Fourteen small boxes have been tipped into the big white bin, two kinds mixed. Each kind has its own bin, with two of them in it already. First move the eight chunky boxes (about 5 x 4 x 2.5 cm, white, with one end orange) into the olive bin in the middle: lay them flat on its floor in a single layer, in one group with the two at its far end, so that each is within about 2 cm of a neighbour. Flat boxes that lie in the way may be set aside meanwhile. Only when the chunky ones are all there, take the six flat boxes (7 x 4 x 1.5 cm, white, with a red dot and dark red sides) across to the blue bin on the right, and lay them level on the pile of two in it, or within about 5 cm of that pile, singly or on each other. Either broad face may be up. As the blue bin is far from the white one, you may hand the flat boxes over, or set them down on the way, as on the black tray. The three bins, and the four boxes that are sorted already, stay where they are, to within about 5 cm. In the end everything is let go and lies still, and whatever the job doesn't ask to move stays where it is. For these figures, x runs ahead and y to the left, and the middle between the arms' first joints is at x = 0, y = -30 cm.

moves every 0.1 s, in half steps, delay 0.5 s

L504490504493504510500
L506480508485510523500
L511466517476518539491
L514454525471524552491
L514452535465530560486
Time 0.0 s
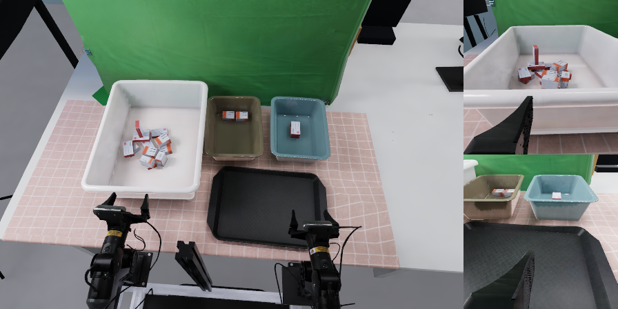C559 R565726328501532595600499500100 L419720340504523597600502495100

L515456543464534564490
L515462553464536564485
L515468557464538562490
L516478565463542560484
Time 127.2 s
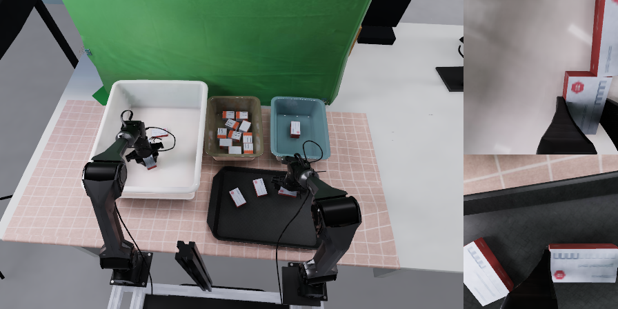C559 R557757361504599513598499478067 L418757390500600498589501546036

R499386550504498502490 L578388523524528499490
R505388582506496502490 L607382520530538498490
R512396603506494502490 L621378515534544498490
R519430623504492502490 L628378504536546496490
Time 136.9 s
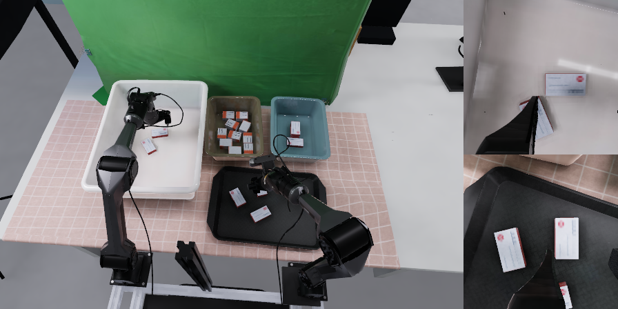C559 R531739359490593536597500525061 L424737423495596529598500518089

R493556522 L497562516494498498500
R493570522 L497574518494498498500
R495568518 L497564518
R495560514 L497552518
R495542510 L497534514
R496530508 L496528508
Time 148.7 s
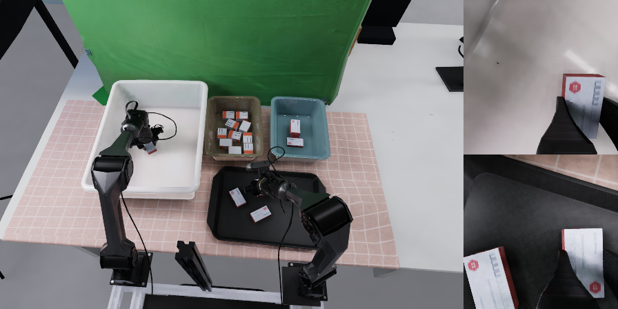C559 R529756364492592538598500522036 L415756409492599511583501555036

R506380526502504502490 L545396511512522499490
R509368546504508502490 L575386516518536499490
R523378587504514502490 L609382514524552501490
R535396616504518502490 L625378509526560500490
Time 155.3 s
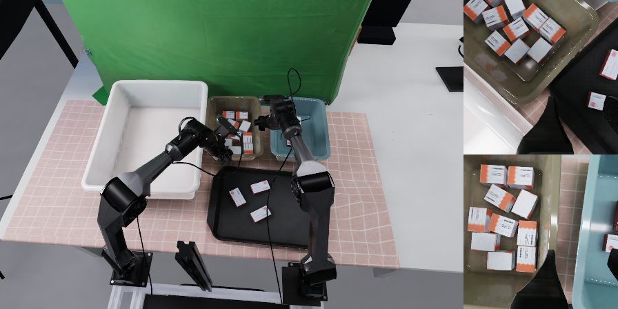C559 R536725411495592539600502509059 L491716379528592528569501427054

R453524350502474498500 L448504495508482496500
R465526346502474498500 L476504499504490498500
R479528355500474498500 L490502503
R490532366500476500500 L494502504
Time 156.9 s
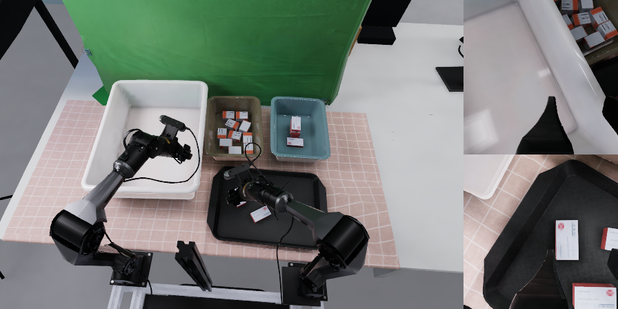C559 R510737349479591535589503546059 L459708377523586546590499456054

hold
hold
R494518508
R491534515
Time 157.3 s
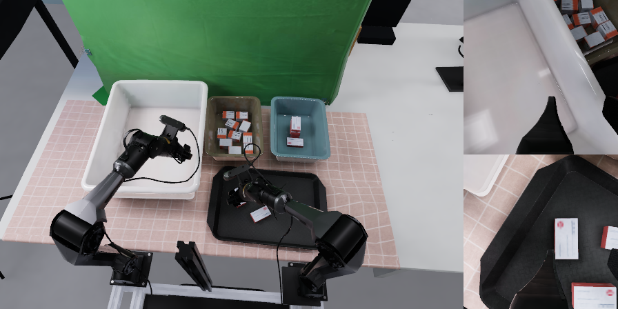C559 R510738349480592534589502547059 L459709377523586546590499456054

R487556521
R485570521
R489568519
R493560516
R495542512
R497530510
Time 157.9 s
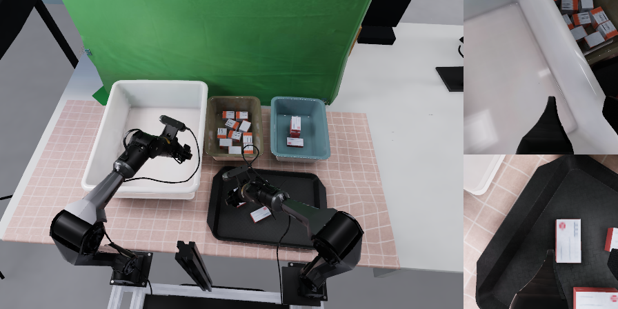C559 R509742350481592533588501547059 L459709377523586546590499456054

R498516508500502502462
R500508506500502502462
R502504506500500502476
R500500504500502502488
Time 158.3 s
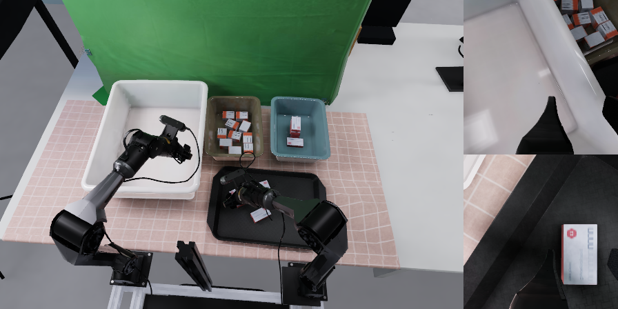C559 R507753352481593533588501548059 L459709377523586546590499456054

R502486502500502500490
R504470502500502500490
R504444506500502500490
R503416512502504502490
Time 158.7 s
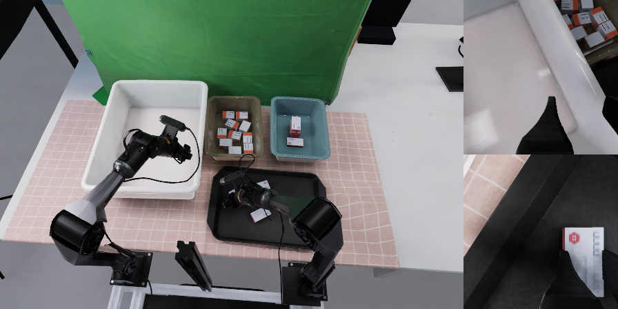C559 R507756353481592533588501547033 L459709377523586546590499456054

R505394544504510504490
R510386570504516502490
R524388599504522502490
R535392614504524502490
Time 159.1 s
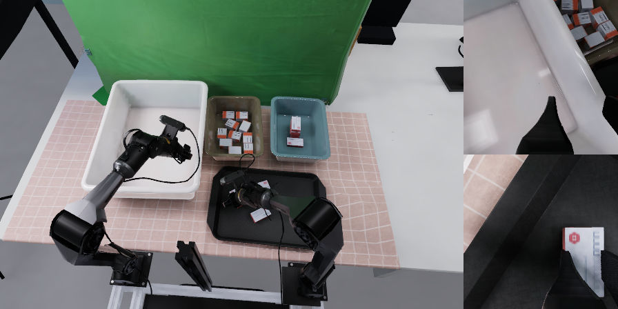C559 R508756353482593533588500548031 L459709377523586546590499456054

R554416627502528502490
R566440630500528502490
R582464629500528502490
R590474627500528500490
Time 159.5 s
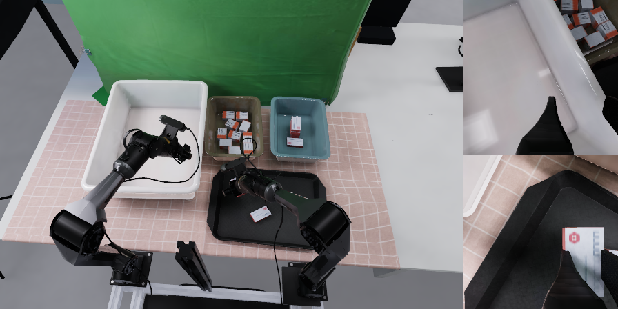C559 R508741361484592536591500542031 L459709377523586546590499456054

R601478620502528500490
R609478614502528502490
R618474603502526502490
R624472595502524504490
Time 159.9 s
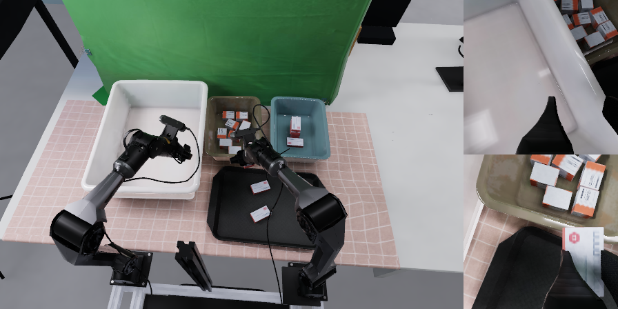C559 R517728383489591540596499527031 L459709377523586546590499456054

R631464580504524504490
R638458568504522502490
R633458552504520502490
R624460539504518502490
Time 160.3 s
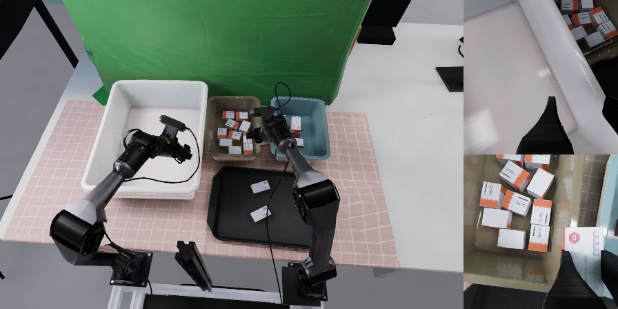C559 R534726404497590543599498511031 L459709377523586546590499456054

R582488525502510502490
R541514518
R511516509
R496504506
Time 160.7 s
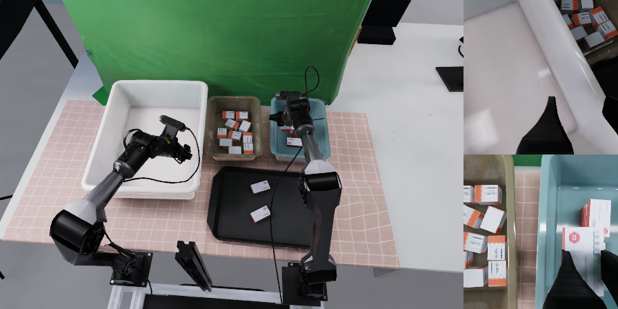C559 R557722418503590544600498496031 L459709377523586546590499456054

R494492504
R492486504504498504490
R494486504
R494486504
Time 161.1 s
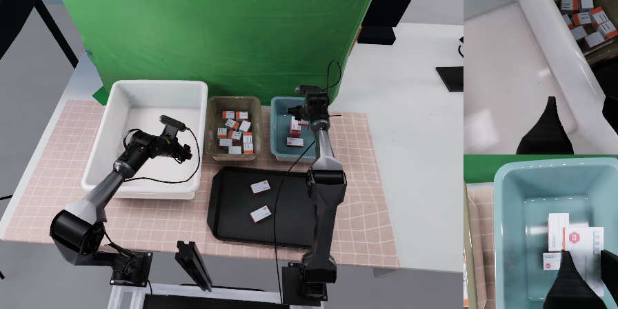C559 R571723423507590543599498489031 L459709377523586546590499456054

R496486504
R498486504
R500488502
R502492500
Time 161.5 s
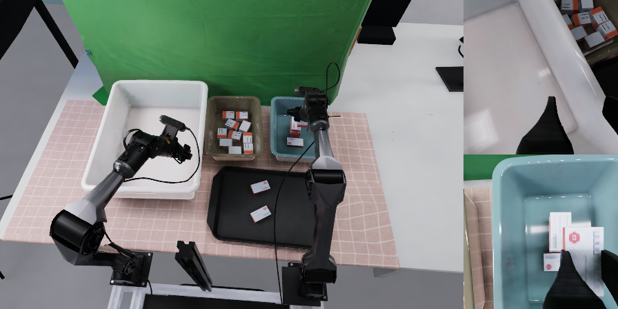C559 R571724423506590543599498489032 L459709377523586546590499456054

R502496500
R502496500
R502496500
hold
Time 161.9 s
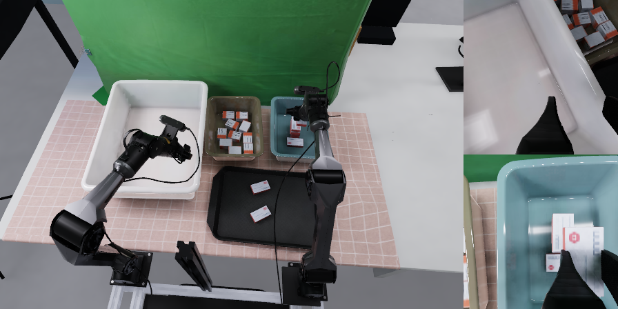C559 R570723423505590544599500490032 L459709377523586546590499456054

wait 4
R500506506
R501512514498502500490
R502528526496502502490
R502550530490502503490
R502574526490502503490
R501586518490502503490
R501580514494502502490
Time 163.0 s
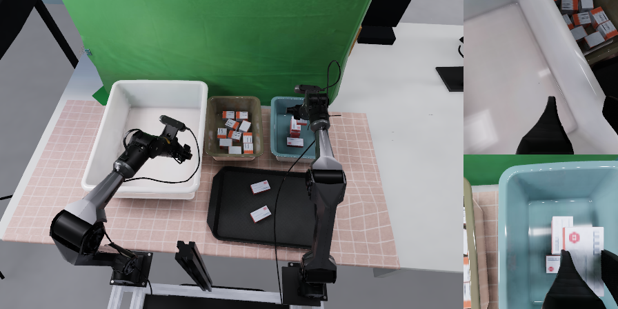C559 R570722424505589546599500490032 L459709377523586546590499456054

R503572514
R503558510
R500548508
R500536506498502500525
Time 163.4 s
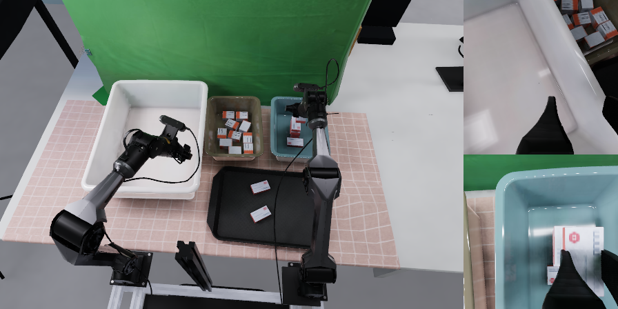C559 R570727429504589544599500489032 L459709377523586546590499456054

R500528504498502500525
R500524502496502500516
R498524500
R498508496
